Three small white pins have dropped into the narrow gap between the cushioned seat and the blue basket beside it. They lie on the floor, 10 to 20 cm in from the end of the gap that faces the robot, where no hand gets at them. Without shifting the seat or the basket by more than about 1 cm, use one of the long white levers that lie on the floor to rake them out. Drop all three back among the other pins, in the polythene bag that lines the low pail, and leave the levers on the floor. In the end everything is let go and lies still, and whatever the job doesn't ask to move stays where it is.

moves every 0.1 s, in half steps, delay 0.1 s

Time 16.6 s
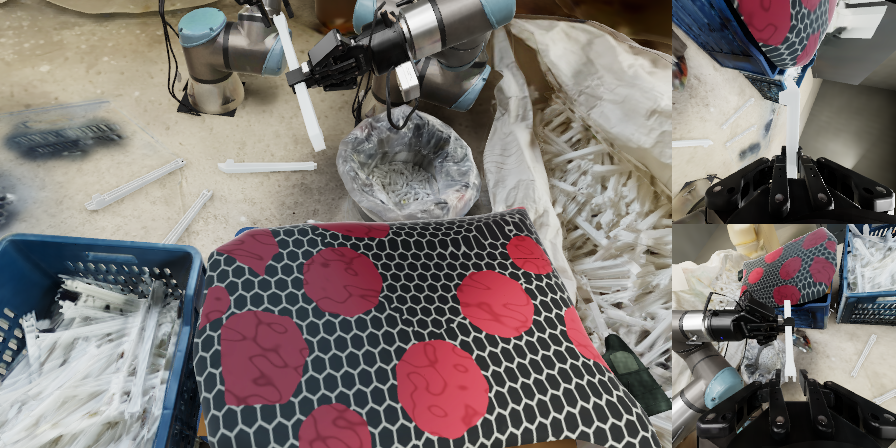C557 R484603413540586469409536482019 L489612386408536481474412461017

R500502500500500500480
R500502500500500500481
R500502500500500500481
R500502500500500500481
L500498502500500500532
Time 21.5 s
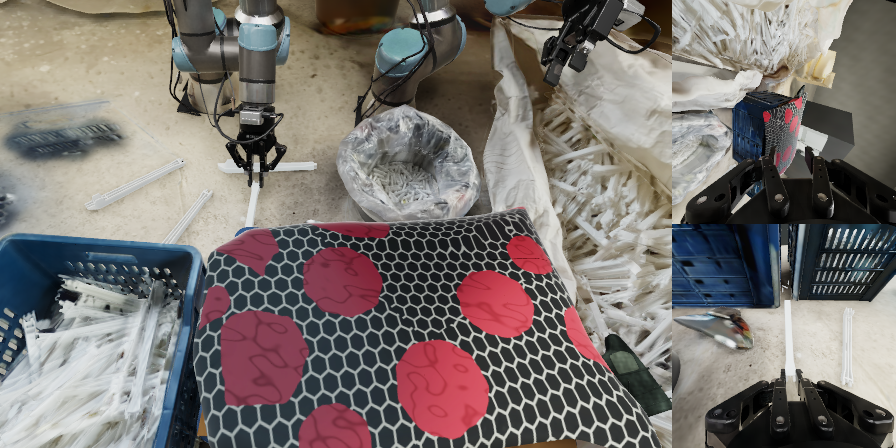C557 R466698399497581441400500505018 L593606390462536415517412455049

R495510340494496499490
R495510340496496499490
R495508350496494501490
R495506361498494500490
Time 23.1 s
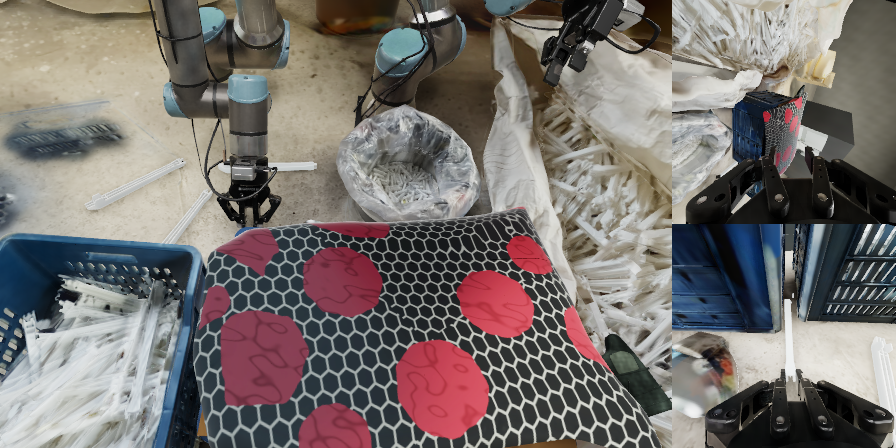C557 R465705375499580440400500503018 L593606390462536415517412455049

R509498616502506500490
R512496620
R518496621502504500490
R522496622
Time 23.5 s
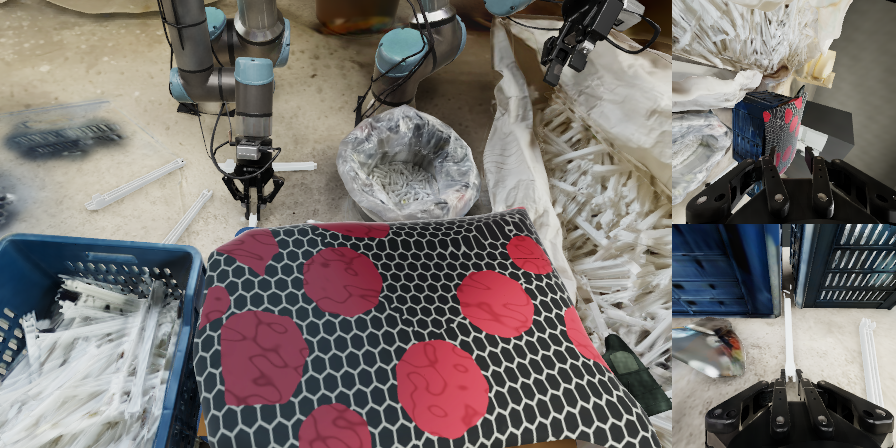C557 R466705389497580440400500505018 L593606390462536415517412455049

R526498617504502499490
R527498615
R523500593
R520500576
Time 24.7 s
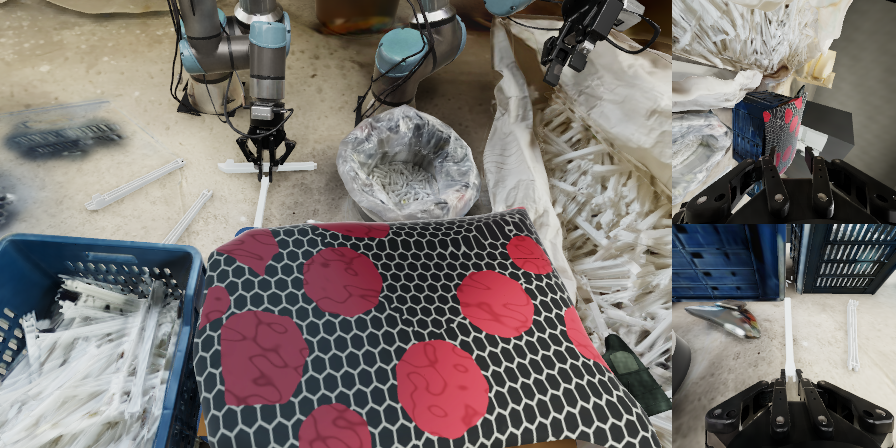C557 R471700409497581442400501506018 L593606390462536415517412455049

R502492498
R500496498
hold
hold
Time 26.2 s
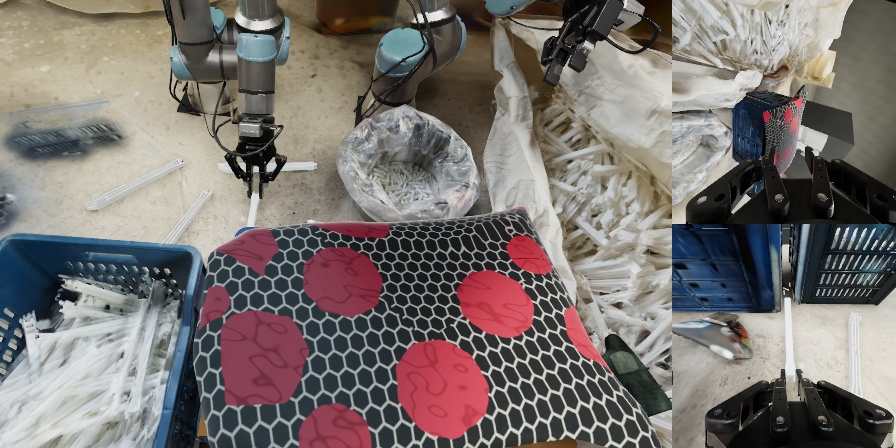C557 R466699391497582443400500505018 L593606390462536415517412455049

R493510353498494500490
R495510363
R496512381
R497514397
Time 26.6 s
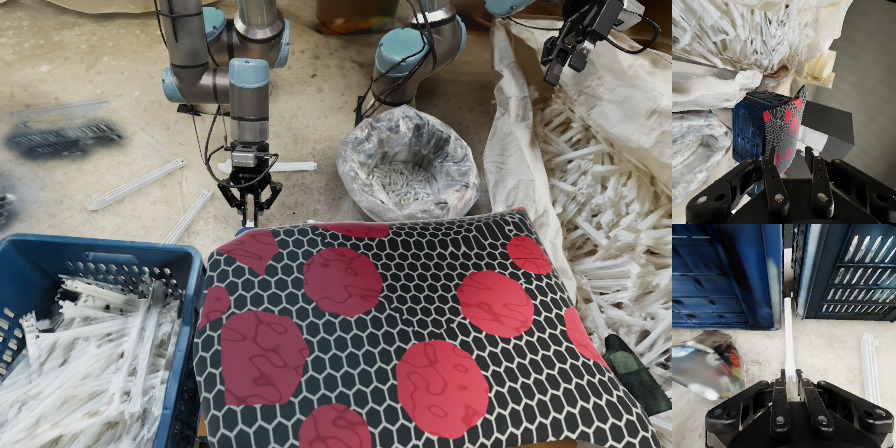C557 R466700373498581442400500503018 L593606390462536415517412455049

R497516427500496500490
R499520451
R500522476
R501522492
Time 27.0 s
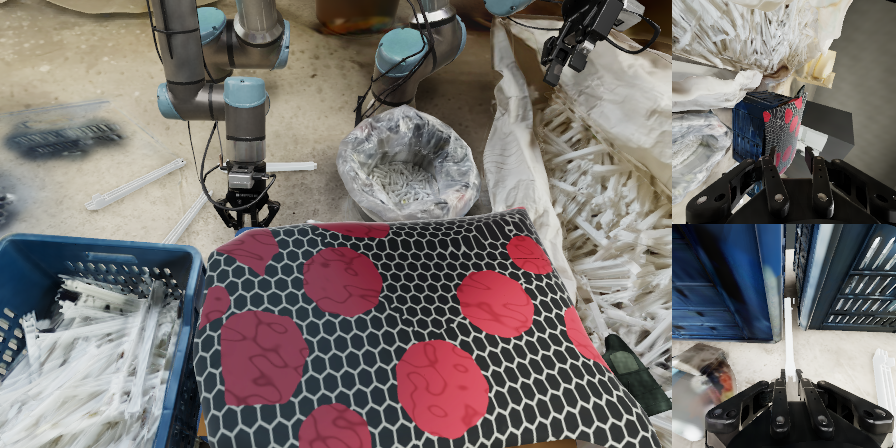C557 R465702365499581442400500501018 L593606390462536415517412455049

R501522504
R501520514
R500518524
R502514534
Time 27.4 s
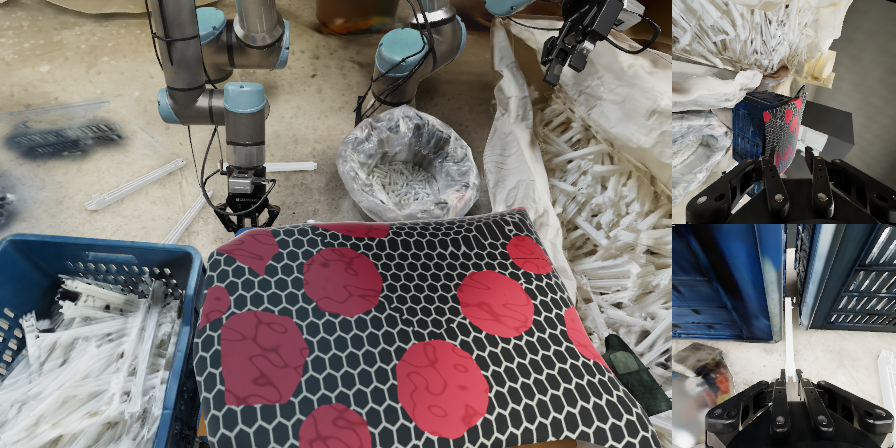C557 R465704365499581442400500501018 L593606390462536415517412455049

R502510546502502500490
R503506558
R502502577502504500490
R502498591502506500490
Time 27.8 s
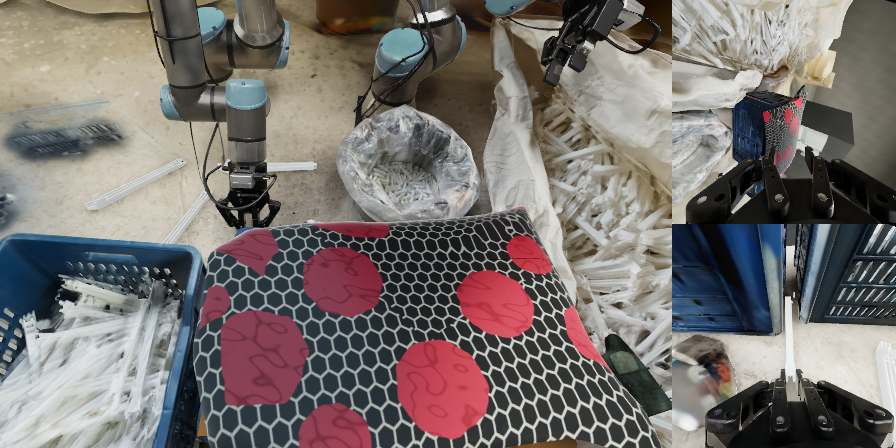C557 R465705371499582442400500502018 L593606390462536415517412455049

R505498603502506500490
R506498611502506500490
R511498616502506500490
R514498619
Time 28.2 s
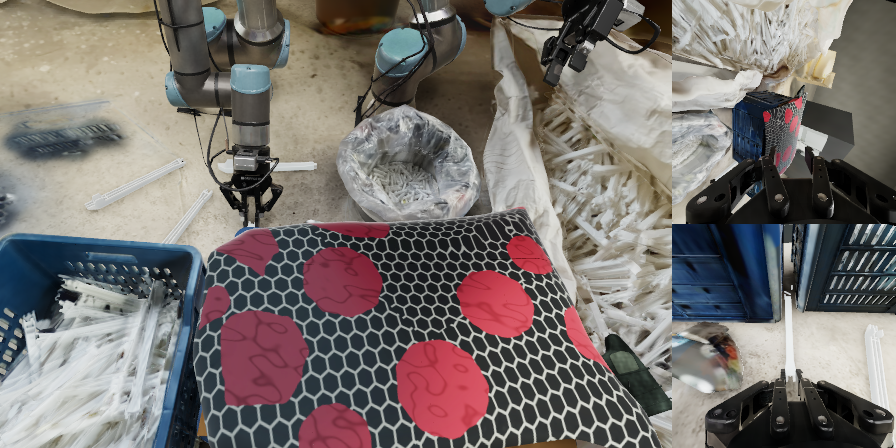C557 R466704383498582443400500504018 L593606390462536415517412455049

R518498621504504499490
R522498620
R525498615
R526500611
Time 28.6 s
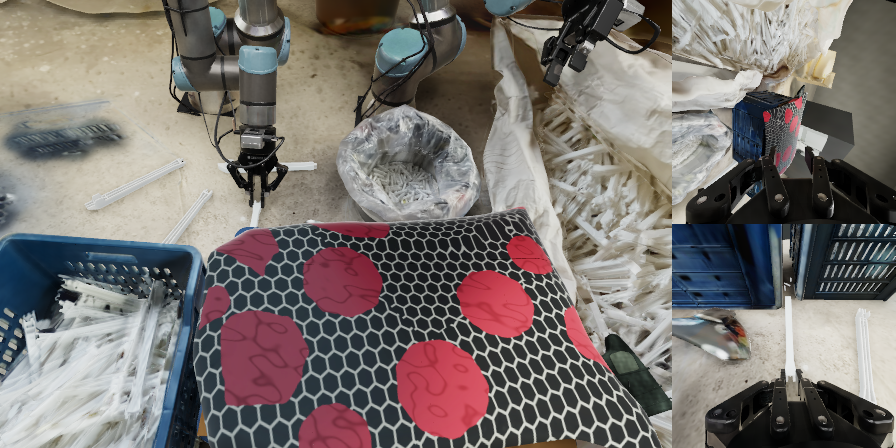C557 R468704397497583444400500506018 L593606390462536415517412455049

R523502591
R519502572
R513496546
R507490529
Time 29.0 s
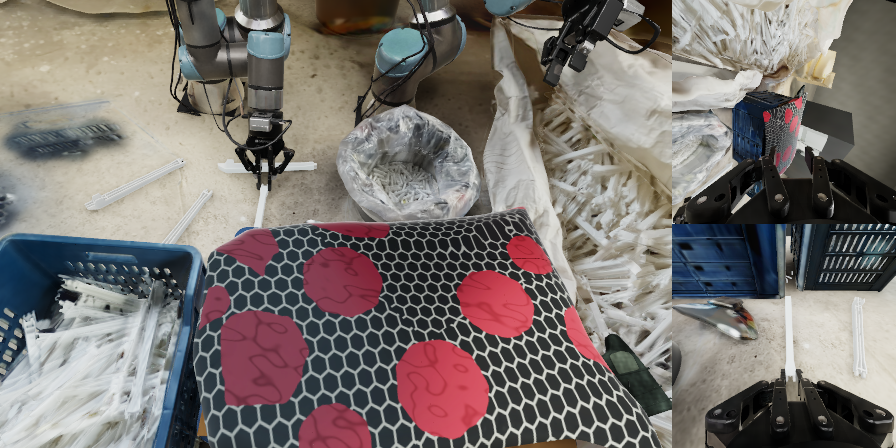C557 R471704407497583444400500506018 L593606390462536415517412455049

R503480516
R502470510
R501470506
R501470504
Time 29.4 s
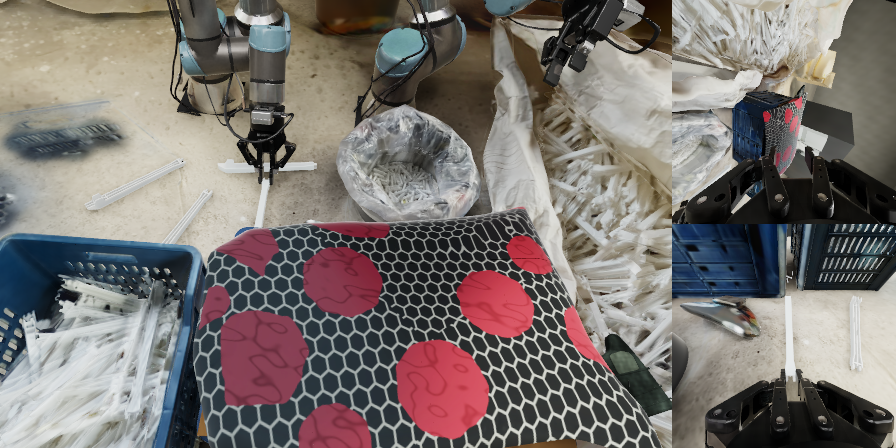C557 R471701409497583444400500506018 L593606390462536415517412455049

R500480502
R500486502
R500494500
hold
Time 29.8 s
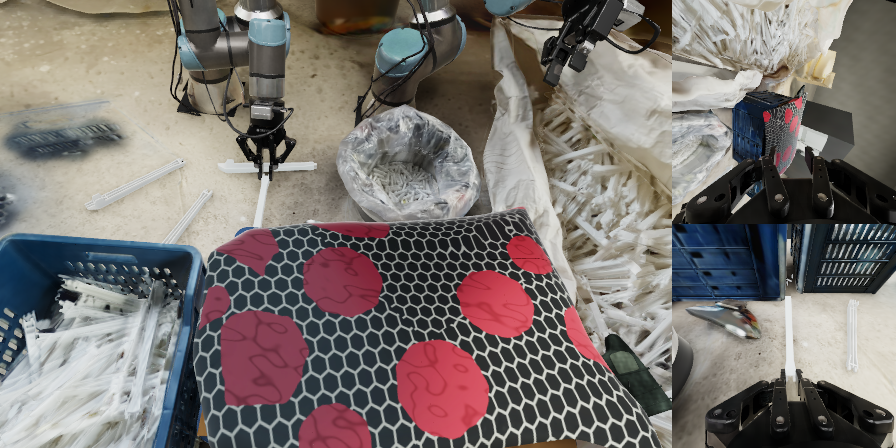C557 R471699409497583444400500506018 L593606390462536415517412455049

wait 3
R497500494
R494500487
R483502464
R475504444
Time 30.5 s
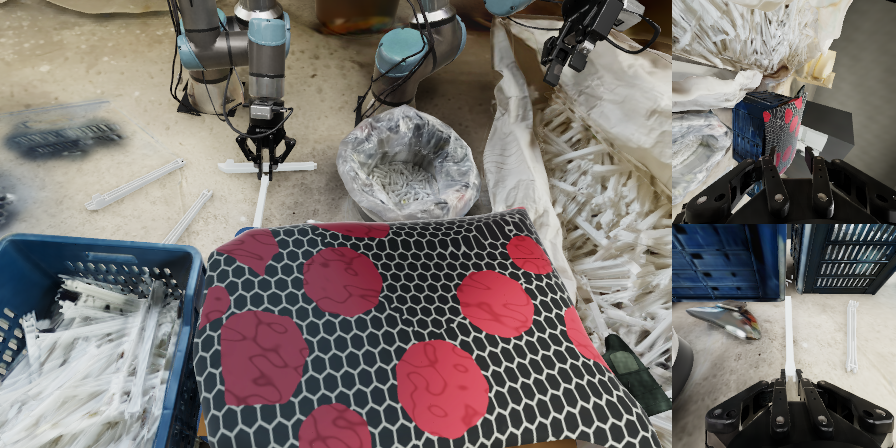C557 R471699408497583444400500506018 L593606390462536415517412455049

R472506405
R473506373
R476506338498498500490
R479506309
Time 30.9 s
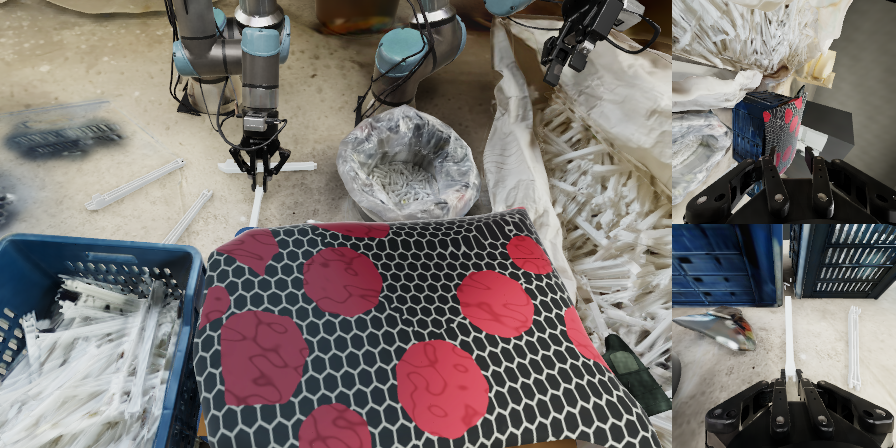C557 R468699396497583444400500506018 L593606390462536415517412455049

R483508296
R486510289
R489514307
R490516325498500500490
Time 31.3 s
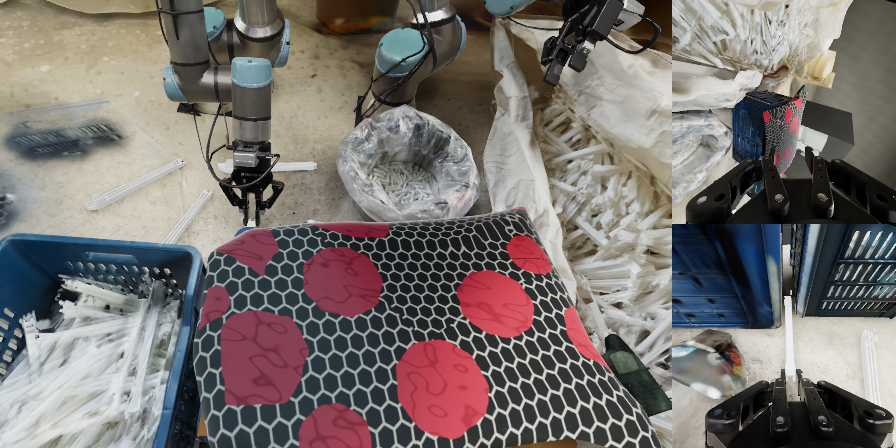C557 R466700372497583444400500505018 L593606390462536415517412455049

R493520361
R494522391
R495526430
R497528460
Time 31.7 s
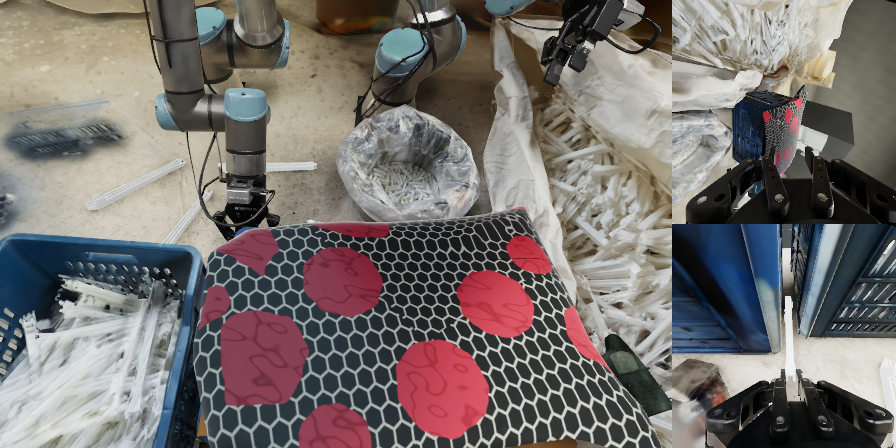C557 R465702356497582443400500505018 L593606390462536415517412455049

R499526484
R500524500
R502518512
R502512520
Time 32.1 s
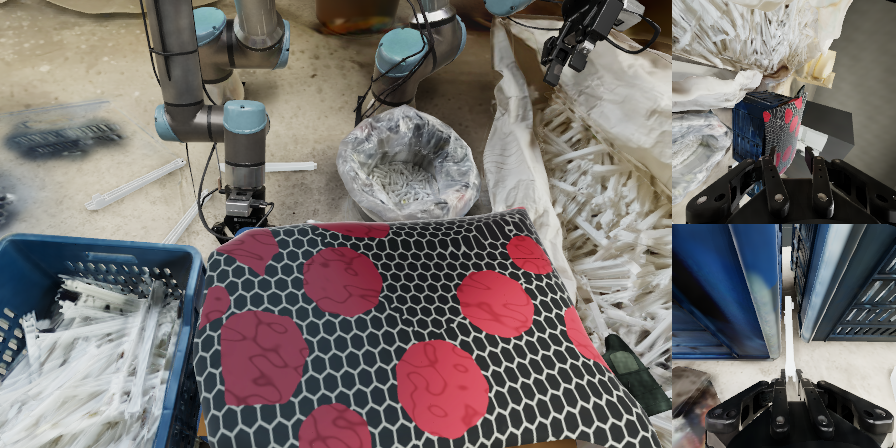C557 R465705354497582443400500505018 L593606390462536415517412455049

R505510526
R507506529
R509504537
R510502543
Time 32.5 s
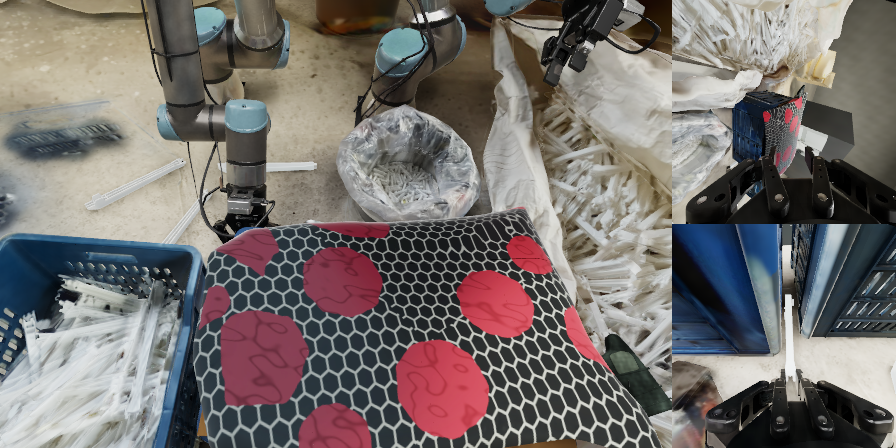C557 R466706356497582443400500505018 L593606390462536415517412455049

R510500555
R510500563
R507500572
R506500576
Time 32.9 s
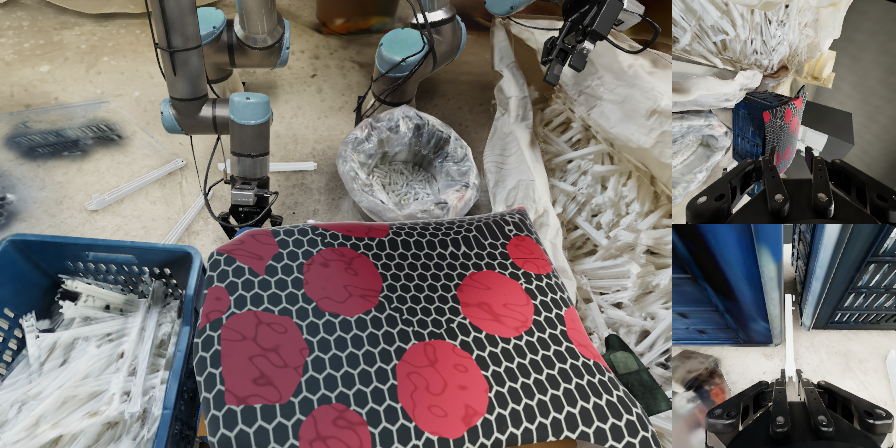C557 R467706363497582443400500505018 L593606390462536415517412455049

R503500585
R502500591
R502500599
R501500606
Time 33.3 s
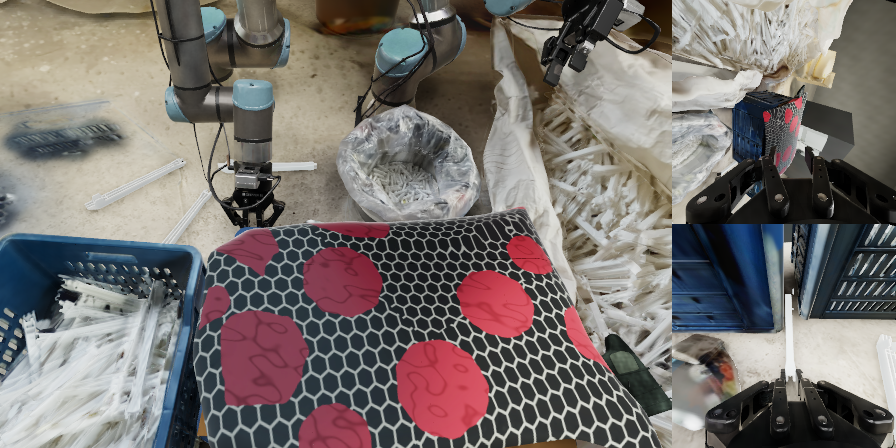C557 R467706373497582443400500505018 L593606390462536415517412455049

R502500611
R503498617
R504498621502500500490
R504498623
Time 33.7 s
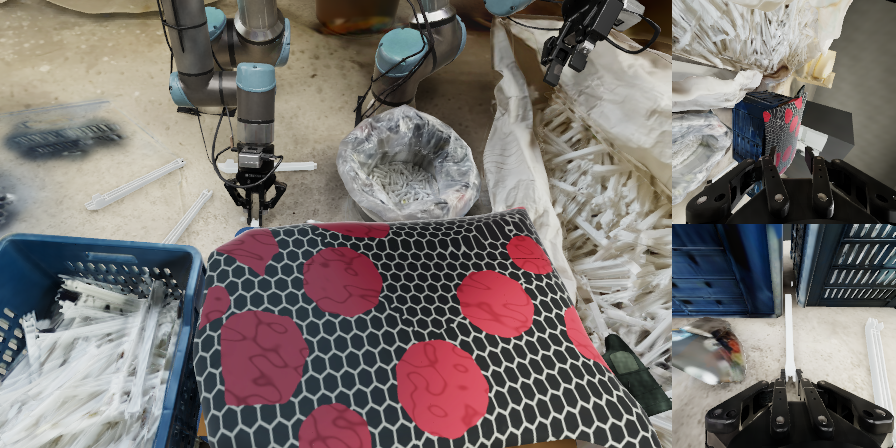C557 R467706386497582443400500505018 L593606390462536415517412455049

R505498617
R504498611
R503498595
R503498581502500502490
